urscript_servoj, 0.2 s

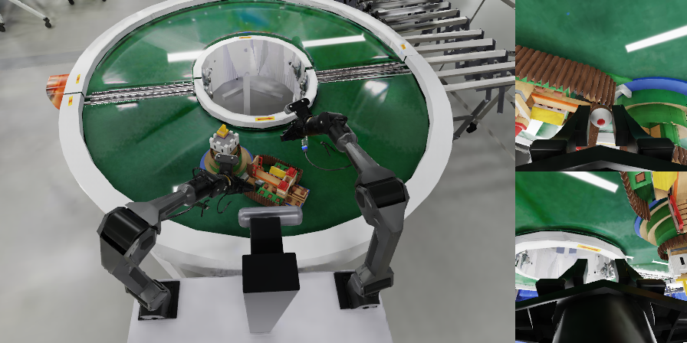R joints 12 110 -94 20 41 -28, 493 -134 187, 57 34 -75, -52 86 0, 35. L joints -37 97 -57 1 21 -21, 335 59 91, 47 -32 -82, 33 93 -17, 24. Camera -181 28 920, 57 -4 -82, -5 -100 1
servoj([0.2030, 1.9274, -1.6394, 0.3529, 0.7149, -0.4911]) # right
rq_move(150) # right
servoj([-0.6408, 1.6935, -1.0035, 0.0145, 0.3745, -0.3616]) # left
rq_move(184) # left

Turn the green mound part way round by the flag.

servoj([0.2215, 1.9255, -1.6606, 0.3834, 0.6726, -0.5033]) # right
rq_move(149) # right
servoj([-0.6214, 1.6841, -0.9877, 0.0244, 0.2729, -0.3375]) # left
rq_move(255) # left
